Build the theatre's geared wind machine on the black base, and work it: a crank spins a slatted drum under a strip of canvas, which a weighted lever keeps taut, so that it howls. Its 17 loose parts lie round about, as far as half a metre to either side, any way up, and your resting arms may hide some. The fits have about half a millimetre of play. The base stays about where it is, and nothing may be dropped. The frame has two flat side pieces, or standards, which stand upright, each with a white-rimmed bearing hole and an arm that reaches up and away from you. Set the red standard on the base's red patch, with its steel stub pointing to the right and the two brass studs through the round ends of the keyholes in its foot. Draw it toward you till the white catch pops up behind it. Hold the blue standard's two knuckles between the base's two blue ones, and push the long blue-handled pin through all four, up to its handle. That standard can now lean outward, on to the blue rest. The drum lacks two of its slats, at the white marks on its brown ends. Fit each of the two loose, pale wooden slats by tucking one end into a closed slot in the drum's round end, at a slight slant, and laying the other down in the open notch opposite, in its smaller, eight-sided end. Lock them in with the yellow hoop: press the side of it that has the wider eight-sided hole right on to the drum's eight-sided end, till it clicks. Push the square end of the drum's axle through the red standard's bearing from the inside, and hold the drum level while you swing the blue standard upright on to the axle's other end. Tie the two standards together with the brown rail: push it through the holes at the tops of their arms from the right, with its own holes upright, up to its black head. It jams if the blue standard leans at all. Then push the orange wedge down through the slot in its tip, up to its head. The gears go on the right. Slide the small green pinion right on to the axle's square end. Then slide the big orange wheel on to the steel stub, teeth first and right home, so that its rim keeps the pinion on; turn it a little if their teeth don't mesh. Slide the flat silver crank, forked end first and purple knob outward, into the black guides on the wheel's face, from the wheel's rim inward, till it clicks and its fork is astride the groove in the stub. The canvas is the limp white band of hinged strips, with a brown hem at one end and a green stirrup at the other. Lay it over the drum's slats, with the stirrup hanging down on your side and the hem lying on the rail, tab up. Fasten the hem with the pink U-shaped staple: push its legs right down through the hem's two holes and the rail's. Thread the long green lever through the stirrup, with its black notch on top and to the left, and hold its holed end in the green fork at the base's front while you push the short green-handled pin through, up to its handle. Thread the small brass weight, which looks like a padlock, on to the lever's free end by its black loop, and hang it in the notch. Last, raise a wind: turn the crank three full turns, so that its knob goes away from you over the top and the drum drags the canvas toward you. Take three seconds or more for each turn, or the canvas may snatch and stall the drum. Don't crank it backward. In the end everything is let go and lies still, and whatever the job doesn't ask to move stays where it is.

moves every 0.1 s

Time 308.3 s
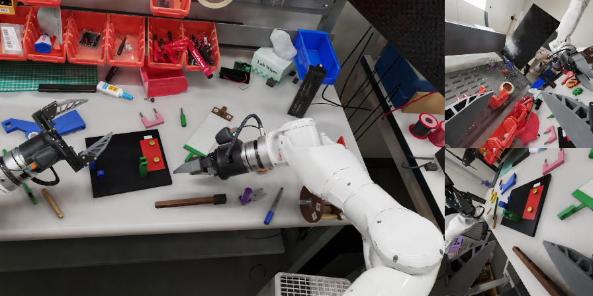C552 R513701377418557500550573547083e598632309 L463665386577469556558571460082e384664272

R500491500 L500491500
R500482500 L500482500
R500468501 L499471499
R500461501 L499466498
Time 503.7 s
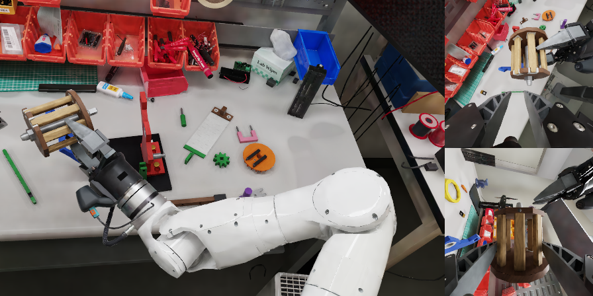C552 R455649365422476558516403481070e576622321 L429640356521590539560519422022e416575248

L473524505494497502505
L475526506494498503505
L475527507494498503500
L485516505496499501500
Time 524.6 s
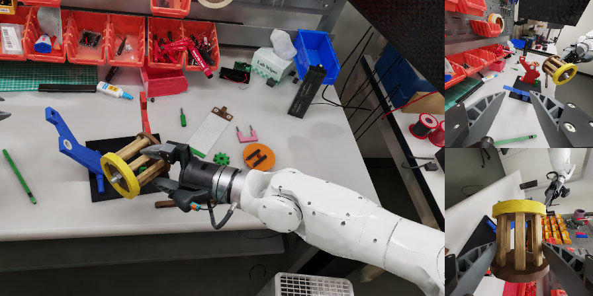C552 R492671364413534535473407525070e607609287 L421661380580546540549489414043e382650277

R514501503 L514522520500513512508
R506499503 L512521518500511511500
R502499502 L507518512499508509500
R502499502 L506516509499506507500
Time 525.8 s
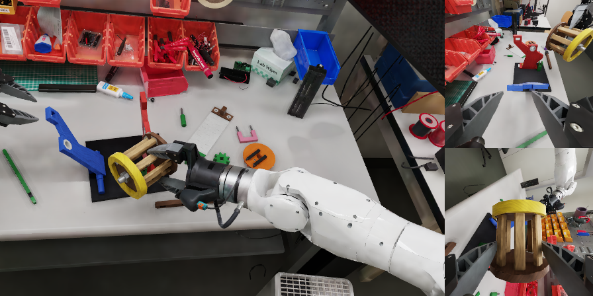C552 R495671365413535535473407526070e608610285 L428674390574563523530499405049e390636297

L502505504
L502502502
Le502495502
Le501495502
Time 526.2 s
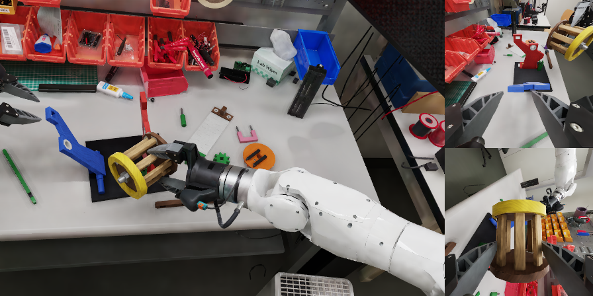C552 R495671365413535535473407526070e608610285 L429674391574564522530499404049e391636298

hold
hold
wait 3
L501504501500501500500
L503507503
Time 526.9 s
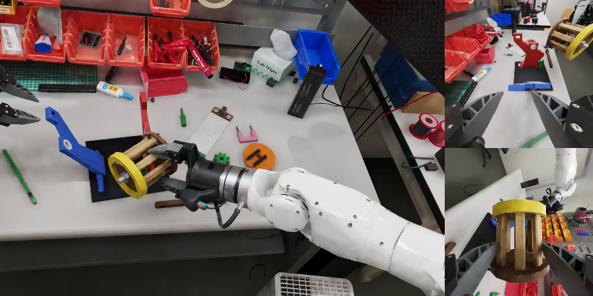C552 R495671365413535535473407526070e608610285 L428675391574564522529500404049e391635298

L506510504
L507510504
L506507503
L506506501e502495503
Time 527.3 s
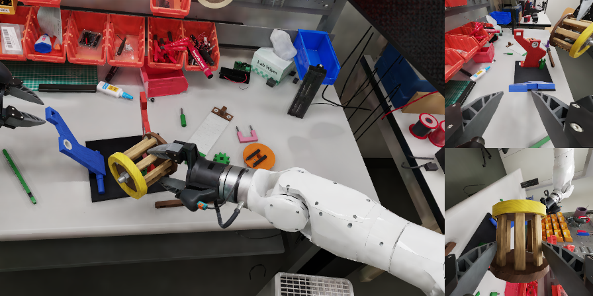C552 R495671365413535535473407526070e608610285 L430678393574564522529499404049e392636299

L507505501e502495502
L506507500
L504504501
L505504500
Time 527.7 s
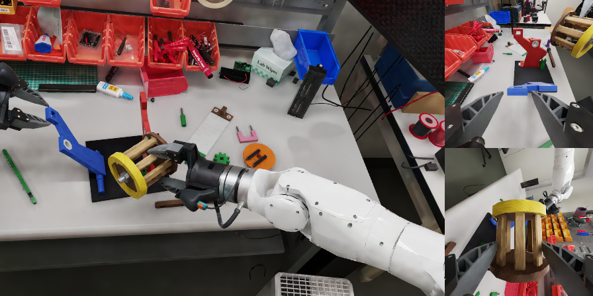C552 R495671365413535535473407526070e608610285 L432680393574564522529500404049e392635299

L506504501
L505503500
L502502500
hold
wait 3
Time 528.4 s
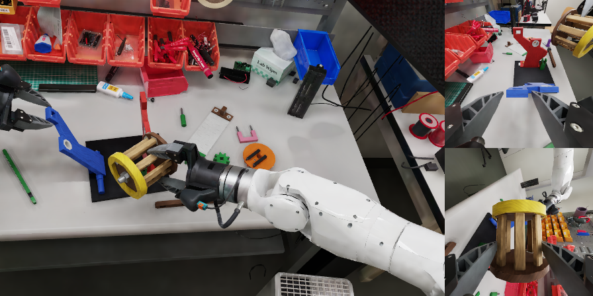C552 R495671365413535535473407526070e608610285 L433681394574564522529500404049e392636299

hold
L500500500499501500460
L500500500500501500460
L500500500500500501466
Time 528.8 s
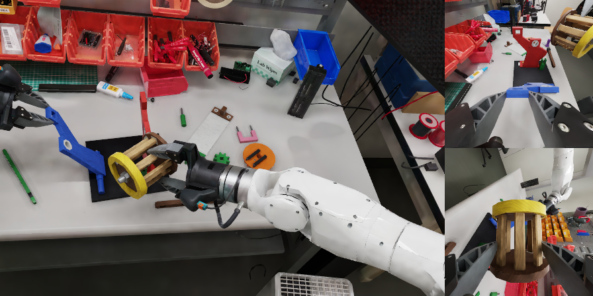C552 R495671365413535535473407526070e608610285 L434681394574564521528499404034e393636300

L500499500500500501467
L500500500500500500467
L500500500500500500467
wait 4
R496501498500503500490
R492502496500506500490
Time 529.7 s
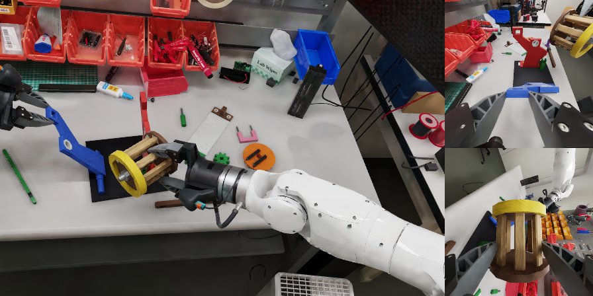C552 R495672365415535539474407527070e608610285 L434681394574564521528499404034e393636300

R488502486500509500490
R487501481500511500490
R483501477500513501490
R481501479500516501490
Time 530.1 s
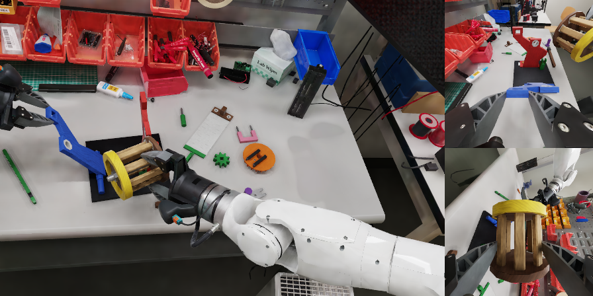C552 R491672362425535557481407531070e607609286 L434681394574564521528499404034e393636300

R476506485499514500490
R473510493499512499490
R474513509499509499490
R473514516499505500490
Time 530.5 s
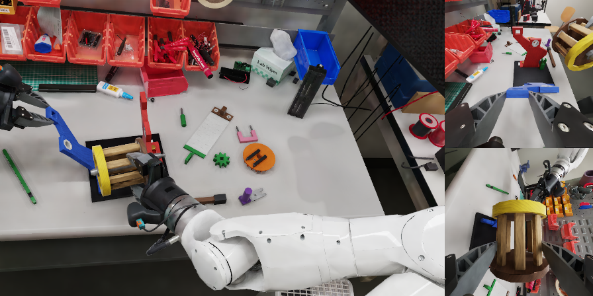C552 R483675364437535569487407535070e596608301 L434681394574564521528499404034e393636300

R480511519500504500490
R481509522500503500490
R482508525500503500490
R485507526
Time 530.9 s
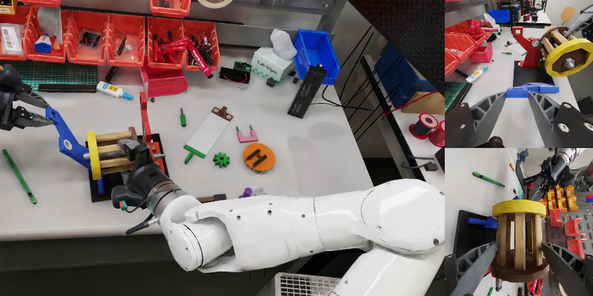C552 R477678374441536573489407536070e586610311 L434681394574564521528499404034e393636300

R489505515
R492504512501501499490
R491503512
R491503512
